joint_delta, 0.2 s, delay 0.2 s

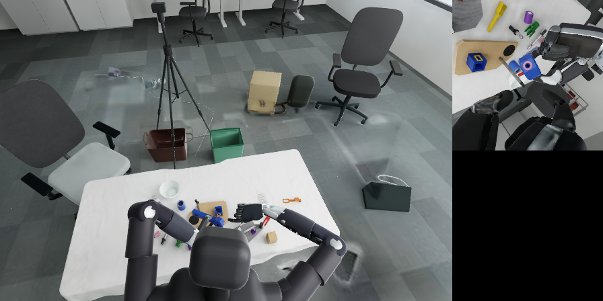R joints -80 -72 74 -104 54 -28 -33, 314 -79 246, 24 79 -56, -50 60 63, 39, tips 17 11 127, 21 79 147, 6 38 86, -11 34 83, -29 33 81. L joints -121 31 -117 -116 -118 -37 -21, 334 15 188, 81 -52 -27, -33 -1 -95, 25, tips -34 11 128, -33 69 145, -11 34 84, 6 36 82, 22 39 80. Camera -67 -34 1186, 63 -3 -78, -5 -100 0

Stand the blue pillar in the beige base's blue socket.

R632388492481298621436507t500501500i500499500 L642515577586545632345475i500499500
